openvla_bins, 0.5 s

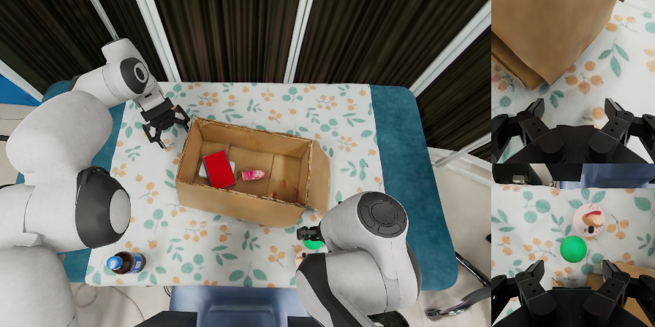R 198 190 686, 0 36 93, -100 0 0, 80. L -234 -80 889, 34 72 61, -83 54 -18, 85. Camera 839, -1 -36 -93

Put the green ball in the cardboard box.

128 128 128 128 128 128 240 137 120 134 132 125 138 255
